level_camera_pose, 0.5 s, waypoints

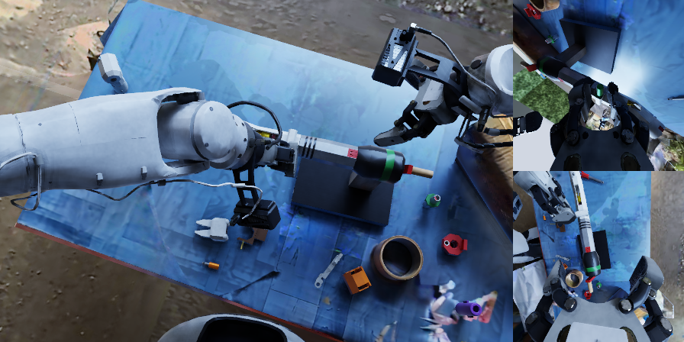R 204 576 288, -54 82 21, 41 4 91, 120. L 51 692 242, 55 83 11, -83 53 20, 25. Camera 857, 0 95 31, 100 0 0
R551644322446582521541504591120 L513673311555583511417553520025

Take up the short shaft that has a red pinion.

L501669307554583513418549528044
